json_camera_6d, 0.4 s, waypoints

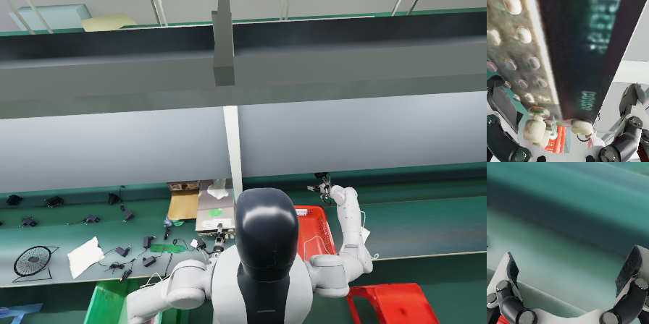R 474 143 1272, -34 -19 92, 90 -34 26, 120. L -125 384 1113, 6 -71 71, -2 -71 -71, 118. Camera 1258, -3 -62 -79
{"right": {"position": [0.474, 0.143, 1.272], "rotation": [-0.267, -0.920, -0.287, 0.901, -0.344, 0.263], "gripper": 0.120}, "left": {"position": [-0.125, 0.384, 1.113], "rotation": [-0.998, -0.030, 0.062, -0.023, -0.708, -0.706], "gripper": 0.118}}

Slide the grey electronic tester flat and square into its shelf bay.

{"right": {"position": [0.474, 0.143, 1.272], "rotation": [-0.267, -0.920, -0.287, 0.901, -0.344, 0.263], "gripper": 0.120}, "left": {"position": [-0.130, 0.366, 1.114], "rotation": [-0.998, -0.029, 0.055, -0.020, -0.686, -0.727], "gripper": 0.115}}
